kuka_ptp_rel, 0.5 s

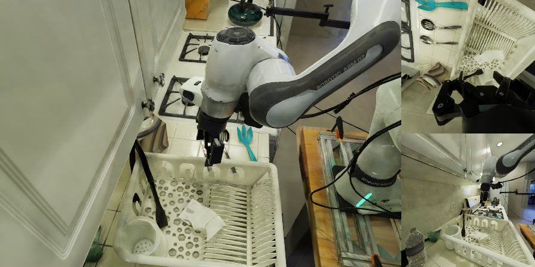R joints 3 -9 8 -138 3 139 -12, 504 101 249, 16 6 -99, -37 93 -1, 85. Camera 447 557 852, 9 -65 -75, -99 -14 0

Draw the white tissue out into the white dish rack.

PTP_REL {A1 -0.45, A2 -0.88, A3 -0.41, A4 -0.15, A5 -0.01, A6 -0.81, A7 0.62}
GRIP(84.7)
